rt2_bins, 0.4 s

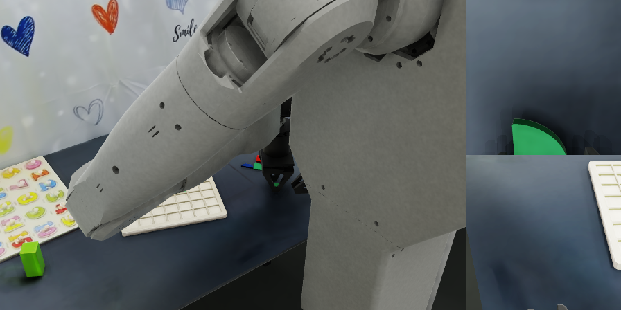R 190 -5 118, 38 86 -33, 91 -41 -1, 10. L 318 -66 18, 1 -1 -100, -80 61 -1, 34. Camera -370 612 779, 63 -51 -58, -63 -78 0

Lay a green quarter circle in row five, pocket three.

0 128 128 128 128 128 128 225 128 128 121 128 128 128 155
